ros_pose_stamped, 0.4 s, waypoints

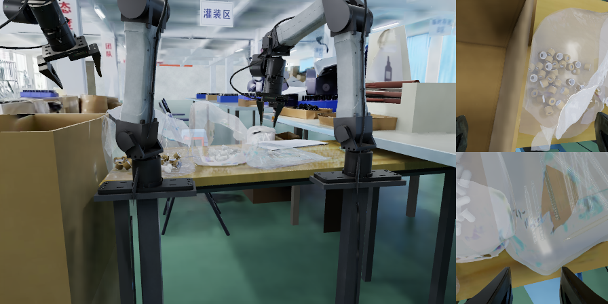R 274 -100 125, -2 13 -99, -33 -93 -12, 38. L 201 430 256, 56 -17 -81, 16 -94 30, 97. Camera -692 178 220, 97 -15 -19, -15 -99 0
right_pose: {position: {x: 0.2738, y: -0.1002, z: 0.1248}, orientation: {x: -0.983, y: 0.168, z: 0.019, w: 0.065}}
right_gripper: {position: 0.0381}
left_pose: {position: {x: 0.2009, y: 0.4303, z: 0.2564}, orientation: {x: 0.944, y: 0.124, z: 0.279, w: 0.124}}
left_gripper: {position: 0.0974}

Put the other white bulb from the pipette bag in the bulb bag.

right_pose: {position: {x: 0.3661, y: -0.1394, z: 0.0998}, orientation: {x: -0.830, y: 0.553, z: 0.052, w: 0.054}}
left_pose: {position: {x: 0.2007, y: 0.4302, z: 0.2563}, orientation: {x: 0.944, y: 0.124, z: 0.278, w: 0.124}}
left_gripper: {position: 0.0982}
